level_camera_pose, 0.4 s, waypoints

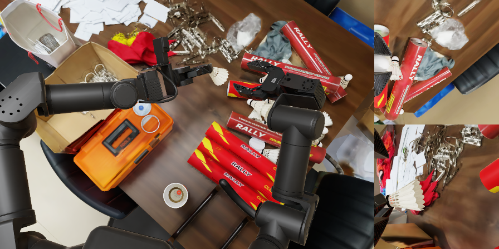R 175 870 347, -62 63 48, -56 8 -82, 76. L 68 903 394, 70 55 46, 68 -71 -19, 22. Camera 1169, 0 98 21, 100 0 0
R544718337438563548444508418076 L517726348570555546568429481022

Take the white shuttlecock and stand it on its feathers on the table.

R544718337439563548444508418076 L515745344565566538574456449020
